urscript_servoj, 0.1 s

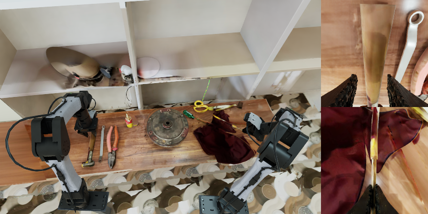R joints -39 119 87 -67 -37 -107, 341 -450 57, 28 56 -78, 90 -44 0, 6. L joints 4 109 78 -69 0 -3, 299 331 49, -19 -1 -98, 11 -99 -1, 41. Camera -128 -43 963, 55 2 -83, 4 -100 -1
servoj([-0.6751, 2.0851, 1.5209, -1.1764, -0.6497, -1.8605]) # right
rq_move(238) # right
servoj([0.0733, 1.9017, 1.3580, -1.2122, 0.0016, -0.0470]) # left
rq_move(145) # left

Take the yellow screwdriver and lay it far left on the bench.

servoj([-0.6248, 1.8280, 1.4017, -1.1999, -0.6747, -1.7035]) # right
rq_move(255) # right
servoj([0.0428, 1.8368, 1.4259, -1.3428, 0.0404, -0.0976]) # left
rq_move(143) # left
